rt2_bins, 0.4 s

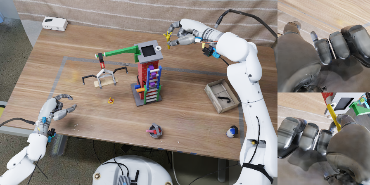R 638 -103 434, -7 63 -77, -100 -10 1, 8, tips -43 -153 230, -43 -167 229, -20 -143 134, 1 -143 131, 21 -149 124. L 465 300 145, 49 -61 -62, 77 63 0, 30, tips -66 145 219, -65 184 219, -32 149 122, -11 151 120, 9 156 112. Camera 32 -62 1116, 47 6 -88, 12 -99 0

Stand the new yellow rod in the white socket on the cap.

0 133 140 125 143 128 128 255 128 128 128 128 128 128 128 128 128 128 128 128 128 128 128 128 128 128 128 128 128 169 128 128 128 128 128 128 128 128 128 128 128 128 128 128 128
